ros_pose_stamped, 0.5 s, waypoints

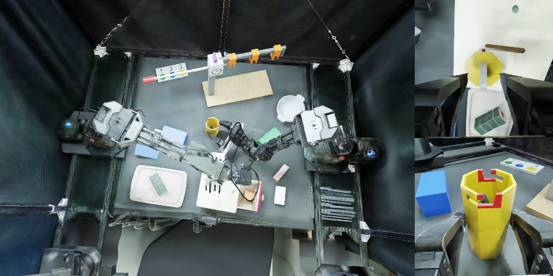R 50 20 68, 49 86 -12, 87 -49 2, 52. L -174 5 160, 0 -1 -100, -100 -2 0, 37. Camera -275 21 1054, 27 2 -96, 7 -100 0
right_pose: {position: {x: 0.0502, y: 0.0196, z: 0.0676}, orientation: {x: -0.645, y: -0.382, z: -0.575, w: 0.328}}
right_gripper: {position: 0.0520}
left_pose: {position: {x: -0.1740, y: 0.0054, z: 0.1596}, orientation: {x: 0.715, y: -0.699, z: 0.001, w: 0.003}}
left_gripper: {position: 0.0373}

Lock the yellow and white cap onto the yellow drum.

right_pose: {position: {x: 0.0500, y: 0.0197, z: 0.0676}, orientation: {x: -0.645, y: -0.382, z: -0.575, w: 0.329}}
right_gripper: {position: 0.0112}
left_pose: {position: {x: -0.1732, y: 0.0062, z: 0.1493}, orientation: {x: 0.715, y: -0.699, z: 0.000, w: -0.001}}
left_gripper: {position: 0.0372}
